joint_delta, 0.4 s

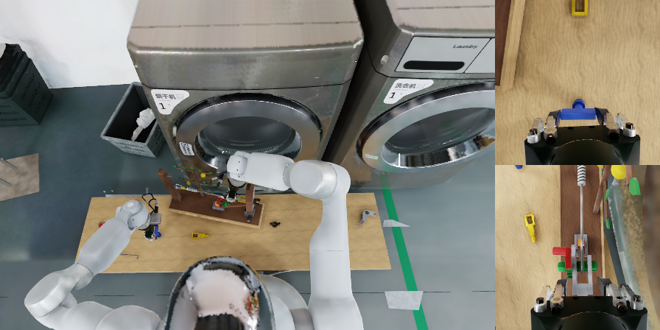R joints 48 88 -112 75 96 -34 -25, 515 43 318, 2 20 -98, 97 -23 -3, 45. L joints 28 -29 28 -84 17 22 64, 411 396 167, 4 2 -100, -100 -2 -4, 53. Camera 41 -41 1491, 47 1 -88, -3 -100 -2

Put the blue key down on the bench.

R500500500500500500500501 L517488478509515494506459
